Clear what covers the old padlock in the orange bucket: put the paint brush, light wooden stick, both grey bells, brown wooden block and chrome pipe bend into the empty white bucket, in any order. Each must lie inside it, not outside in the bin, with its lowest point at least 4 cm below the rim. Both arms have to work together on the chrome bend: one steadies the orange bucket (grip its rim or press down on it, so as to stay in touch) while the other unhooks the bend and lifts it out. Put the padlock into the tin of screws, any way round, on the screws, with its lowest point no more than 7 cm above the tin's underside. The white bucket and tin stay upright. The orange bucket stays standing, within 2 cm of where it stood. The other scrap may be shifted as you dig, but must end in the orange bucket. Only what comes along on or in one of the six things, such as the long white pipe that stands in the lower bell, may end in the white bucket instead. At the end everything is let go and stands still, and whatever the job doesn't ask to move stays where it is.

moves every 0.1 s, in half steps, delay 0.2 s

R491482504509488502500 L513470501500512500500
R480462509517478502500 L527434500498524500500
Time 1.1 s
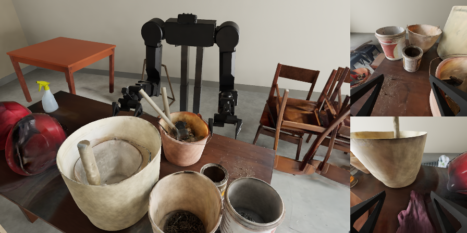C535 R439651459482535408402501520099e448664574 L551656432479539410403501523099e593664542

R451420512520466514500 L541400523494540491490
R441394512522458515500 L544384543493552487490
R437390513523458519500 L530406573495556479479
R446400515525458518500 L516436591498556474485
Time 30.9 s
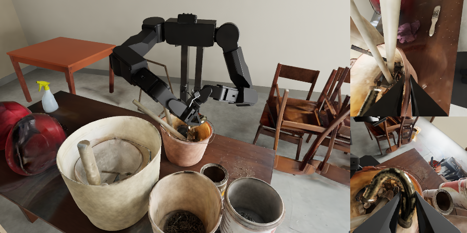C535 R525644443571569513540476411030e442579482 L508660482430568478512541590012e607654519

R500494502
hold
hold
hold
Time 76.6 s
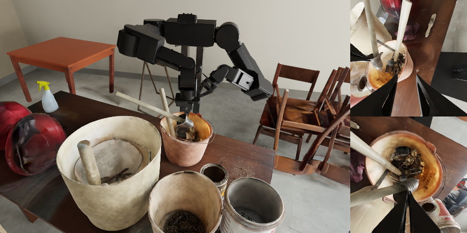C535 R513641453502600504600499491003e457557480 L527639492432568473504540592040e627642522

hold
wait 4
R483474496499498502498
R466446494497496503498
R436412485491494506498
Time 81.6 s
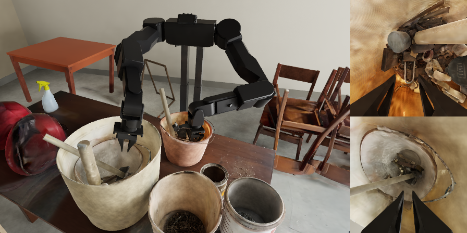C535 R451637399475596484596527512018e449567481 L522683449498599488476511596048e599616468

R539392573499492496500 L484504502
R545414582500490498500 L483500506e485486487
R551436582500490498500 L481500507e484482485
R546460569501490498500e483438531 L484494504
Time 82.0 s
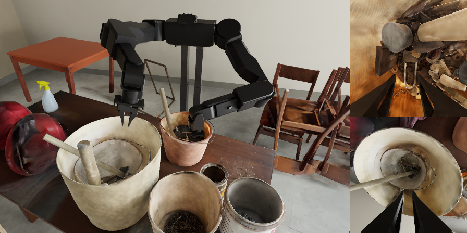C535 R455617411476596484596526511018e439550487 L522685447498599487475512596048e598615467

R534468553501492498500e494446526 L485496506
R506472525497496505500 L491500504
R503486512 L496500501
R496496509 Le496488493
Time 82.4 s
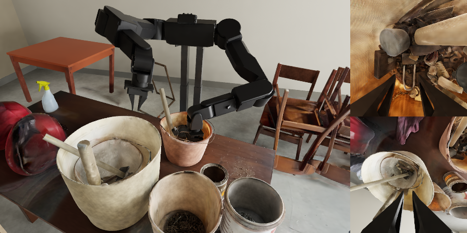C535 R463611420478596484596525515018e436542491 L521684448498599487476512596048e596613466

R496494507
R495494505
R495494505
R495494503
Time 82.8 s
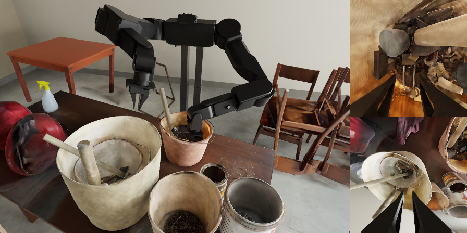C535 R463611421478596484596525516018e436541492 L520684447498599487476512596048e596613465

R499494502
R500496500
hold
hold
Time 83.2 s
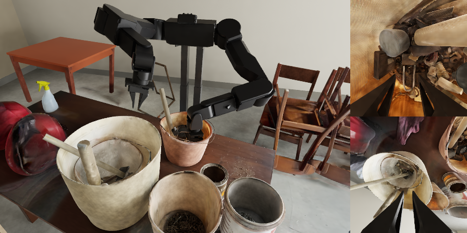C535 R463611421478596483596525516018e435540492 L520684448498599487476512596048e596612465

hold
L500510502
L499520504
L503528503
L502530500
L508536500
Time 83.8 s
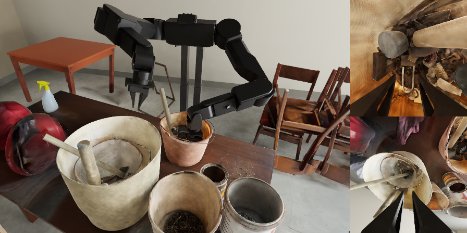C535 R463611421478596483596525516018e435540492 L519686448495599487477512596048e595613465

L510538500
L508528500e491502498
L506518499e493498498
L510514500
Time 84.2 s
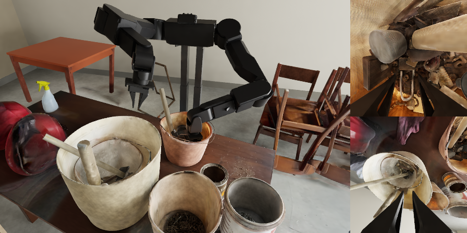C535 R463611421478596483596525516018e435540492 L519690448495599486477512596048e594614465

L512512499
L512510497
L512510497
L511510495
L512508497
L512508497
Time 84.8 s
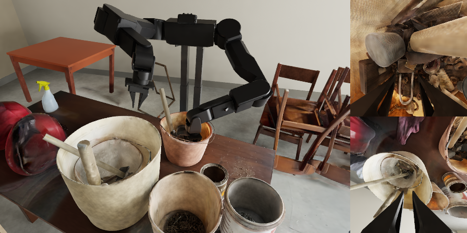C535 R463611421478596483596525516018e435540492 L518690448495599486477513596048e593614465

L512508497501498498460
L510508498501498498460
L508506498500498498466
L506504499500498498472
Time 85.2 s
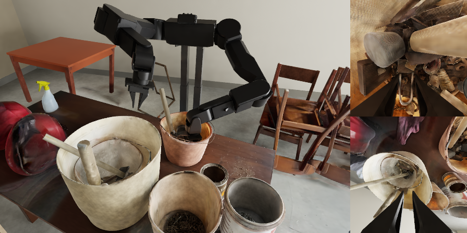C535 R463611421478596483596525516018e435540492 L519690448495599486477512597029e593614465

L506504500500498498472
L504504501500498498472
L504504501
L504506501
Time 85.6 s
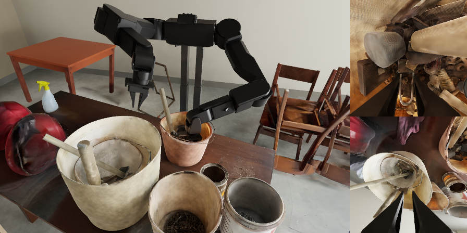C535 R463611421478596483596525516018e435540492 L519690448496599486477512596029e593614465

L504504501
L504504501
L504504501
L504504501
L504504501
L504504501
L509488496
L515474492
L520448489503506487490
L526428489507510478490
L519414487506516474490
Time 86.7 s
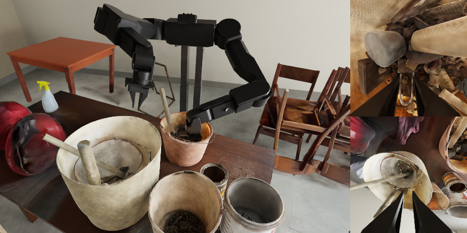C535 R463611421478596483596525516018e435540492 L522687448505599490479510597029e593609463

L504410493508522475490e470410462
L493408496510528475490e455400460
L487402491508536473490
L481426497508528482490
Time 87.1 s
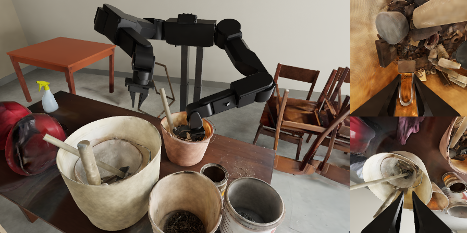C535 R463611421478596483596525516018e435540492 L528673447525597497492505600029e589598459

L490446494504520484490e445406479
L495468495502510491490e467440490
L490480492496506499490
L488492501
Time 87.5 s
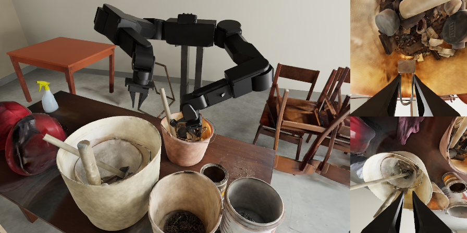C535 R463611421478596483596525516018e435540492 L527663446536593499506499600029e581583454

L489494505
L489494505
L489494505
L491494504
L492494502
L492496502
L494498501
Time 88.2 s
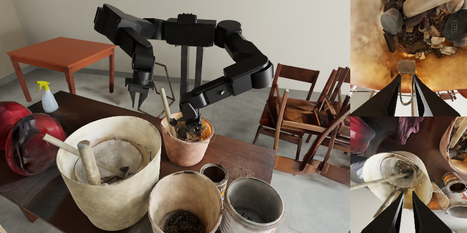C535 R463611421478596483596525516018e435540492 L527662446535594499506499600030e580580454

L496498501
hold
hold
hold
